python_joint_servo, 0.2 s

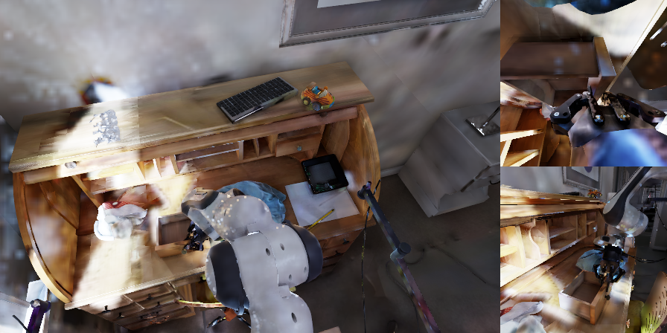R joints -17 30 22 -123 52 141 -129, 539 152 260, 0 65 -76, -100 4 4, 18. Camera 67 37 1334, 57 -17 -80, -27 -96 1
arm.servo_j([-0.304, 0.526, 0.378, -2.153, 0.908, 2.469, -2.248])
arm.gripper.move(0.018)

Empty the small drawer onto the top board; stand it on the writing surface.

arm.servo_j([-0.323, 0.538, 0.397, -2.140, 0.946, 2.472, -2.303])
arm.gripper.move(0.000)
